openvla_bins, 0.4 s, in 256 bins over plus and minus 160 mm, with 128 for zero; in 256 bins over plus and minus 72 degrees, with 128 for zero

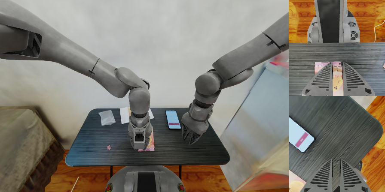R 216 220 579, -1 80 59, 65 46 -61, 23. L -22 259 585, -2 81 59, -100 -1 -2, 31. Base. Camera 575, 1 -81 -59

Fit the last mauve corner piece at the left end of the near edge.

128 128 128 128 128 128 50 120 117 120 128 126 126 40 128 128 128
